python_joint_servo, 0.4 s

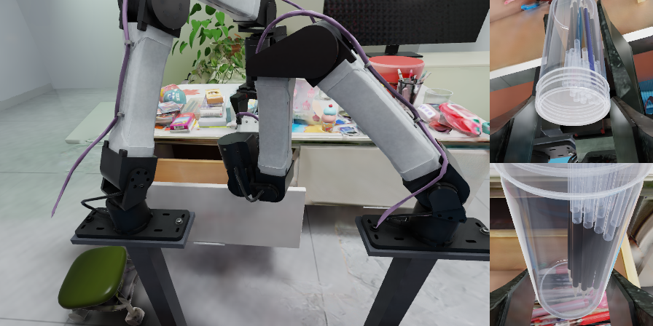R joints 71 138 47 79 75 11, 278 51 455, 100 -7 -5, -7 -100 2, 51. L joints -35 116 97 -72 1 -13, 280 51 557, -1 0 -100, -37 -93 1, 55. Camera -320 11 819, 84 9 -54, 8 -100 -4
right.servo_j([1.243, 2.406, 0.812, 1.379, 1.311, 0.186])
right.gripper.move(0.051)
left.servo_j([-0.614, 2.026, 1.695, -1.254, 0.010, -0.234])
left.gripper.move(0.055)

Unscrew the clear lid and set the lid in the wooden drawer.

right.servo_j([1.245, 2.405, 0.815, 1.380, 1.315, 0.193])
right.gripper.move(0.036)
left.servo_j([-0.541, 1.936, 1.562, -1.211, 0.023, -1.199])
left.gripper.move(0.042)
